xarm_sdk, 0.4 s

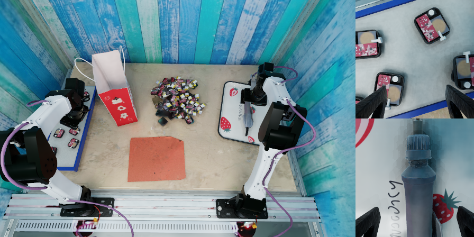R 481 -403 45, 21 -2 -98, -12 -99 0, 71. L 344 412 86, 12 44 -89, 96 -28 -1, 59. Camera -45 -38 839, 47 -1 -88, 1 -100 2
right.set_servo_cartesian([480.8, -402.5, 45.3, -179.8, -12.2, -7.2])
right.set_gripper_position(662)
left.set_servo_cartesian([344.0, 411.6, 86.1, -179.5, -27.4, 73.5])
left.set_gripper_position(556)

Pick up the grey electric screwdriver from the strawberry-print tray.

right.set_servo_cartesian([486.5, -404.0, 26.6, -180.1, -13.6, -7.2])
right.set_gripper_position(657)
left.set_servo_cartesian([343.2, 411.4, 85.6, -179.2, -27.3, 73.4])
left.set_gripper_position(546)
